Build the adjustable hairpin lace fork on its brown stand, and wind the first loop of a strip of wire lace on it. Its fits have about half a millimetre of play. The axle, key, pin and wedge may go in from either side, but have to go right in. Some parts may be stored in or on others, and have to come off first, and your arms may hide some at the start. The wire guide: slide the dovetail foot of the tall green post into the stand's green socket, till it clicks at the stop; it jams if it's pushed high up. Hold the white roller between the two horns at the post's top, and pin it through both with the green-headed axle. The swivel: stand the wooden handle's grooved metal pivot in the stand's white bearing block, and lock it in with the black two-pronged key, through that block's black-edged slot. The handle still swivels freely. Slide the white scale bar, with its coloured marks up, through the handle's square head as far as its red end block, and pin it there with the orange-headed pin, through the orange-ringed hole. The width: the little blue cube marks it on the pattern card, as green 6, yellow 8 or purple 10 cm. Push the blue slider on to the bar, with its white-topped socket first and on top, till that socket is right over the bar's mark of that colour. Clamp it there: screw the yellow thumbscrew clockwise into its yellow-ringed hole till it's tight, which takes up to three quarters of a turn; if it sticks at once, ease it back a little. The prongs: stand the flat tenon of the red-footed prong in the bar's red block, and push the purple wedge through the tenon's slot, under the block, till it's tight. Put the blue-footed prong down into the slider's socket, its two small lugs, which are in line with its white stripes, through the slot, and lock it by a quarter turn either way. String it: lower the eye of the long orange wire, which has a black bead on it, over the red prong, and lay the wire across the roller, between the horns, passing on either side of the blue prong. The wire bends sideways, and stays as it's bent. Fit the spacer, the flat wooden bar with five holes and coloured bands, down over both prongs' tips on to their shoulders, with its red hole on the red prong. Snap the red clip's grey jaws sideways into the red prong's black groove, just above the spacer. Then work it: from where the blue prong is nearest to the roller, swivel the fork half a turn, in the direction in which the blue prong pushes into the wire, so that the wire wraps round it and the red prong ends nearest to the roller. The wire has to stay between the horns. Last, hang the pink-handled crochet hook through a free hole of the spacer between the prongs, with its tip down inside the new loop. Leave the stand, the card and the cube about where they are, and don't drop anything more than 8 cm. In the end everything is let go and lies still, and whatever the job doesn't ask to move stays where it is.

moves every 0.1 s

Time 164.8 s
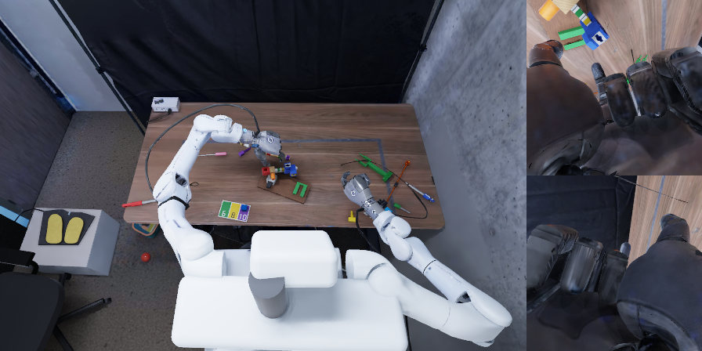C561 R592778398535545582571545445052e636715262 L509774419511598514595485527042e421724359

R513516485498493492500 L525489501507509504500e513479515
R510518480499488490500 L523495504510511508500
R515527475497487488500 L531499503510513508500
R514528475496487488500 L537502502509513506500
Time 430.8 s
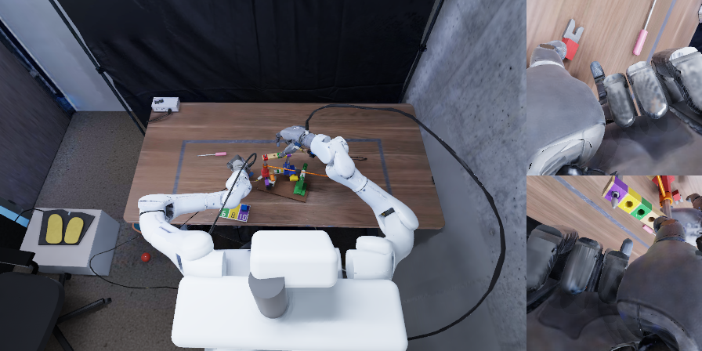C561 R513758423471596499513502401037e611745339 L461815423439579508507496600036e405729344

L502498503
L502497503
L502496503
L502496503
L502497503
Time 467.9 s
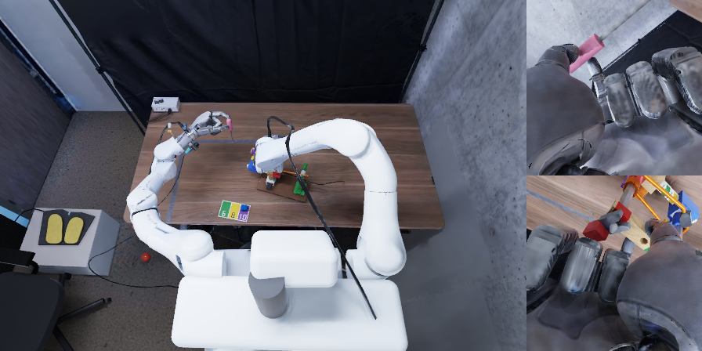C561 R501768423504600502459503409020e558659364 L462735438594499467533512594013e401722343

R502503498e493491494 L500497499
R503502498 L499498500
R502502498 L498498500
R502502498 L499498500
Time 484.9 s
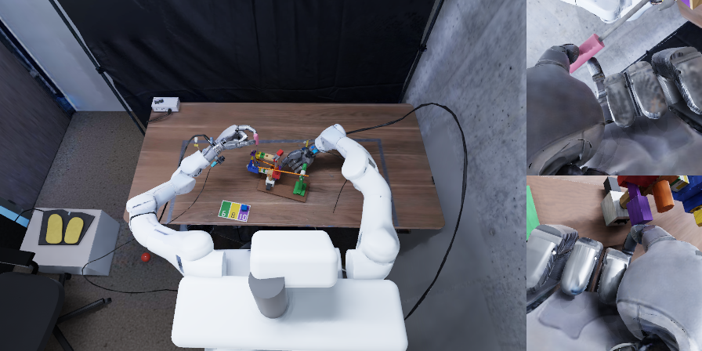C561 R514809434413518455484402493000e576716370 L488740425594499465535509593013e399725340

hold
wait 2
L501504501
L501506500
L502507500
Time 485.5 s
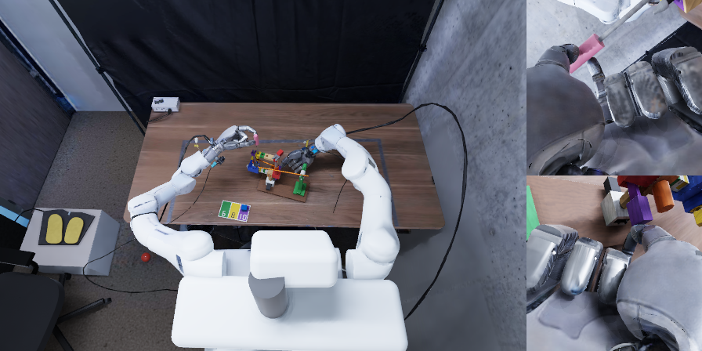C561 R514809434413518455484402493000e576716370 L488742425594499465535509593013e400725340

L502507500
L501508500
L501507500
L501507500
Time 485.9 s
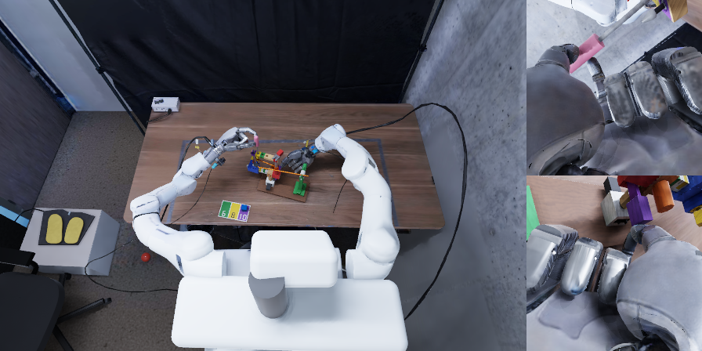C561 R514809434413518455484402493000e576716370 L488744425594499465535509593013e401727341

L501507500
L501507500
L502507500
L502507500
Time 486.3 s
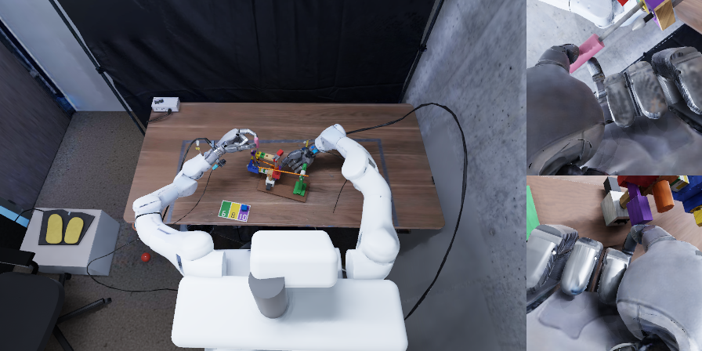C561 R514809434413518455484402493000e576716370 L489747425594499465535509593013e402729341

L501506500
L501507500
L501507500
L501506500
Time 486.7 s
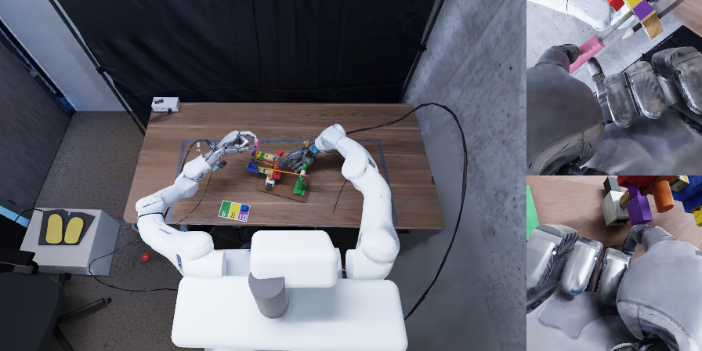C561 R514809434413518455484402493000e576716370 L489749425594499465535509593013e403730342

L501506500
L501507501
L501506501
L502506500
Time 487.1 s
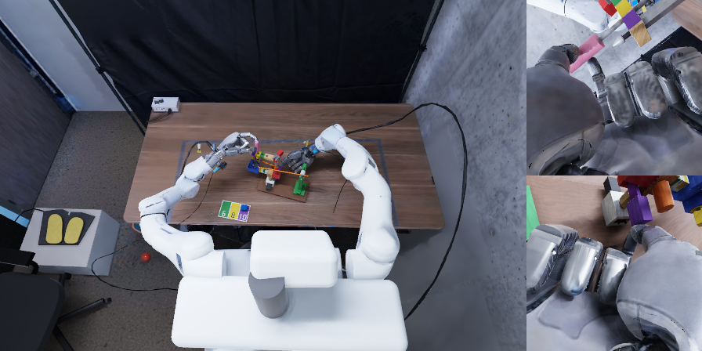C561 R514809434413518455484402493000e576716370 L489752425594499465535509593013e405732342

L501506500e505510498
L501506501e505511497
L501507501
L501508500
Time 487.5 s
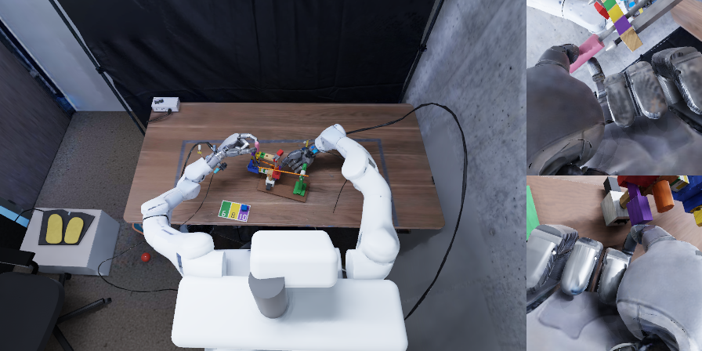C561 R514809434413518455484402493000e576716370 L489755425594499465535509593013e407735341

L501507500
L501506501
L501506500
L501506500
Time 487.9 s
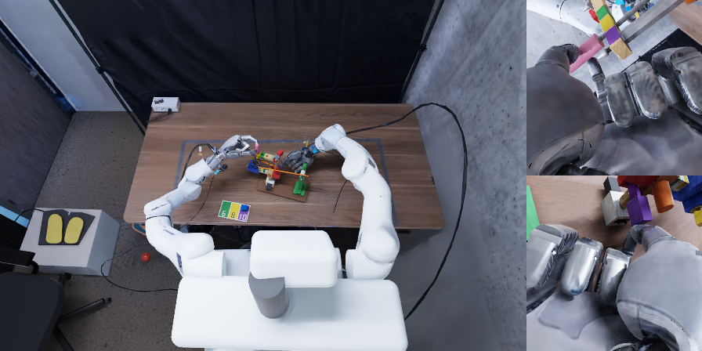C561 R514809434413518455484402493000e576716370 L489758425594499465535509593013e408737342

L501506501
L501506501
L502505500
L501503500
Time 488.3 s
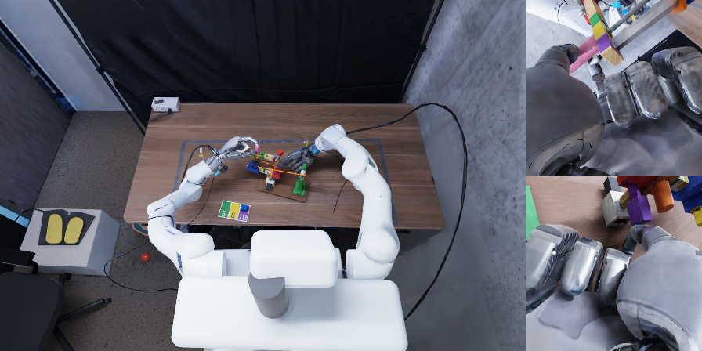C561 R514809434413518455484402493000e576716370 L489760425594499465535509593013e410739342

Le503506498
Le502505498
hold
hold
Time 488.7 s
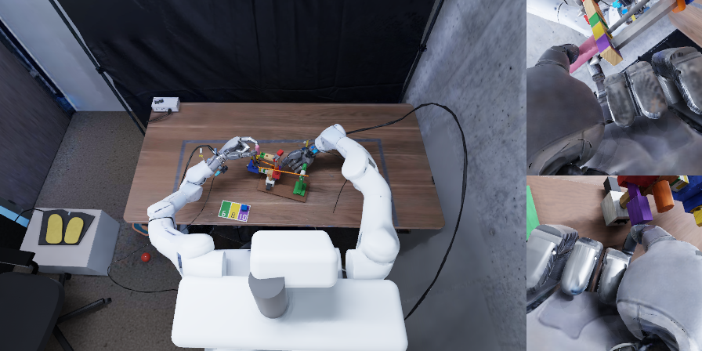C561 R514809434413518455484402493000e576716370 L489760425594499465535509593013e410740341

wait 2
L501499501501500500528
L501499501501500500528
L500500500500500500518
hold
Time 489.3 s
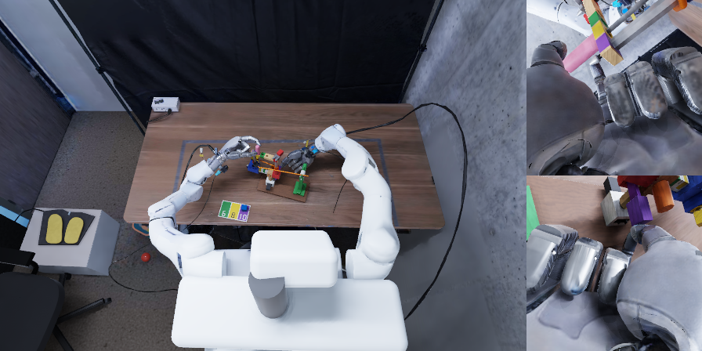C561 R514809434413518455484402493000e576716370 L489760425594499465535508593035e411740341

hold
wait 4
L488497505
L476495509
L474493504508497504500
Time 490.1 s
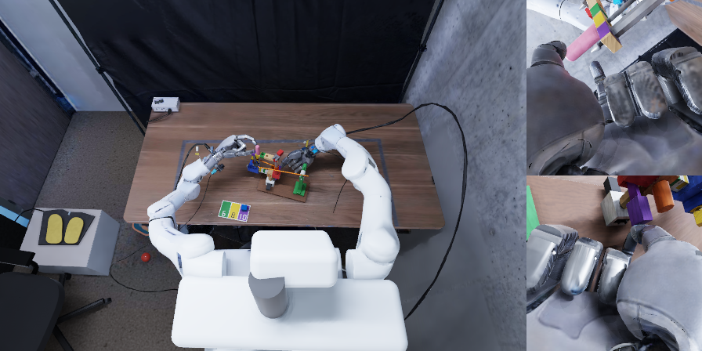C561 R514809434413518455484402493000e576716370 L484759426594500465535507593035e410740341

L481492494515496508500
L484492488517496509500
L484493486517495509500
L488499483517495509500e484496484
